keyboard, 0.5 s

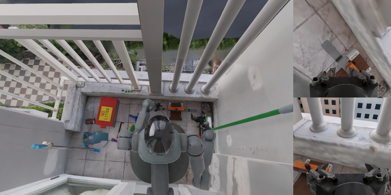R 364 1601 298, -18 59 79, 98 0 22, 97. L 35 1660 349, 39 92 8, 63 -33 71, 31. Camera 1834, -6 96 27, 100 7 0

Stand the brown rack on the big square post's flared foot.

L> d51 f8 w1 k13 q11 l10 x1
